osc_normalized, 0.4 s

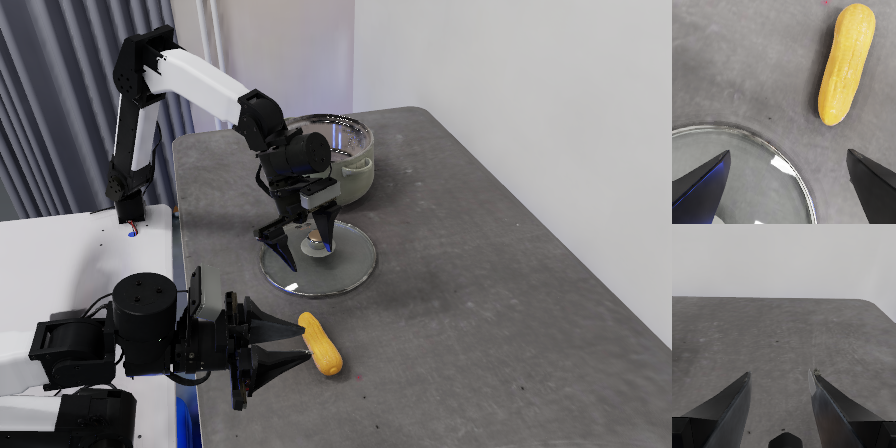R 260 -309 202, 98 -5 -21, -5 -100 0, 35. L 329 -54 113, 19 -39 -90, -90 -44 0, 74. Camera 199 -708 692, 21 77 -61, 97 -26 0

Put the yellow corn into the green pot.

[0.001, 0.002, 0.002, 0.001, -0.002, 0.005, 0.20, -0.045, -0.206, -0.022, 0.025, 0.010, -0.231, -0.69]
